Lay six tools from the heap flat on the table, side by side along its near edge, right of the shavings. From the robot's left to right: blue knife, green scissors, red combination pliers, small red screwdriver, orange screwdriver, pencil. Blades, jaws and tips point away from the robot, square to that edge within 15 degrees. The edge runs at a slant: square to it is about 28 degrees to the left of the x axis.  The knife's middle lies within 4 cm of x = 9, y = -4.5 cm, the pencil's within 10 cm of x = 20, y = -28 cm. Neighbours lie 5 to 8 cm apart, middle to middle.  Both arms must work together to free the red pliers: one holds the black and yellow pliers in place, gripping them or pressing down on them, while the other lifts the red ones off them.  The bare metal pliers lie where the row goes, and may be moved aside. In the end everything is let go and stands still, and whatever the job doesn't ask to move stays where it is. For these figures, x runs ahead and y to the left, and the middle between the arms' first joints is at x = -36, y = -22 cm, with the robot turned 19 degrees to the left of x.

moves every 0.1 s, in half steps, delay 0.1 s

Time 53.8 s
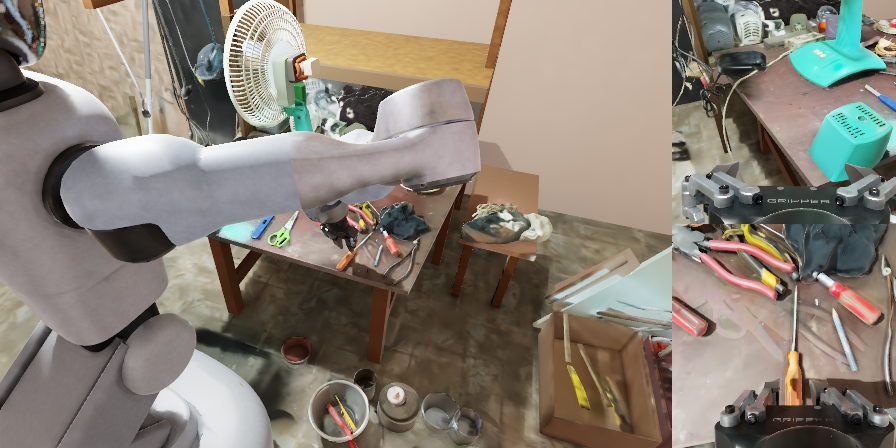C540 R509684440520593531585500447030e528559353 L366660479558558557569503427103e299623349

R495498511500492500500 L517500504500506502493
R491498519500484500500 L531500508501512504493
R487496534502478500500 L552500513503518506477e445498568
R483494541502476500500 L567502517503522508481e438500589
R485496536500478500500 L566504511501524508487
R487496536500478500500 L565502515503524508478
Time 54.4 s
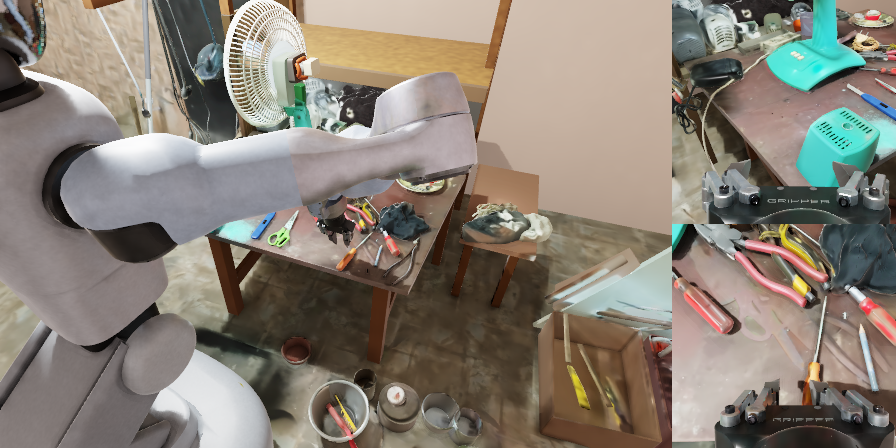C540 R506684445515593534592500460030e527558355 L375660481562560551560507420082e291623360

R487494540502476500500e498504514 L569502517505524507481
R486492542502476500500e498504516 L573502518505524507486
R491498523500486500500 L544502512503514504500e471490579
R491498525500486500500 L544502512503516504480e471482583
R484498532500478500500 L558506512505522507481
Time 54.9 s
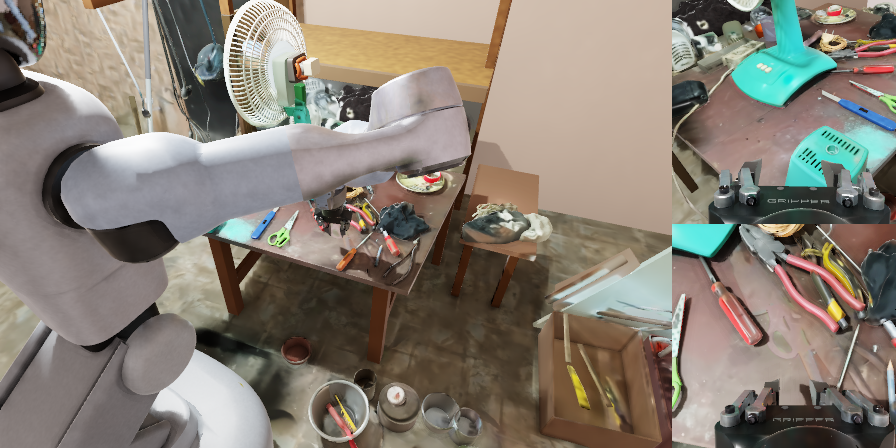C540 R502683453508593536598500479030e526558360 L392660485567562540542513410058e284625385

R483496539500476500500 L573500518507526507487
R491498525500486500500 L544500512505516505500
R493496525502486500506 L544502510505516505483e493478580
R486496532502478500506e487480534 L560506508505520505484e496472604
R483496537500476500500e482476545 L570502512507526507488
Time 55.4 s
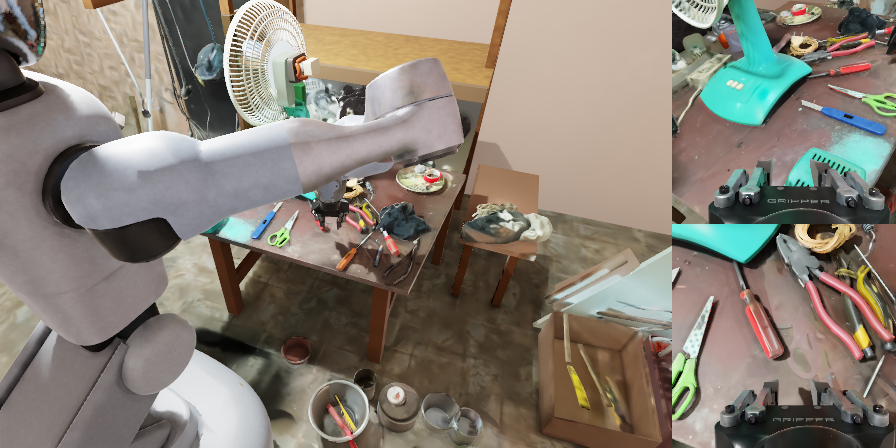C540 R498683460501593537600501497033e525557365 L406661487571564531525519405033e282623407

R496494527500486498500 L546500508505516503500
R497496525500486498500 L546498508506514503487
R488498530500480500500 L563502499507520505488e526488583
R485496538502478500500e478480545 L575500502507526507492e538488598
R493498525500486500500e479476537 L545498504505516505500
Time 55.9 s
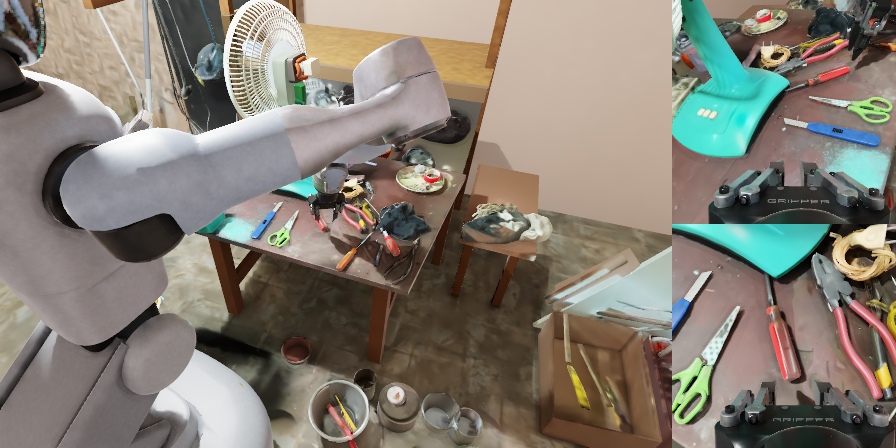C540 R495682466495593537599501513036e522554372 L419661488572566522509523403016e286620426

R497496523500486498500 L541498504505512503492
R496496527502484498500 L542502500506514503492
R491496525502484500500 L545502502505514503495e531498548
R493498521500488500500e478482531 L536500501505512503500e526494543
R496500517500492500500e476480534 L529498502505510503500
